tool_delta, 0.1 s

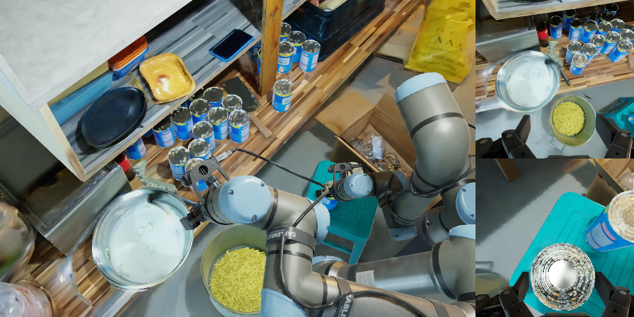R 355 1380 668, -3 93 38, 99 -1 11, 87. L -74 851 379, -28 88 38, 80 0 60, 88. Camera 1263, 0 86 51, 100 0 0

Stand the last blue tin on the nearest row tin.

R507498480500500500501
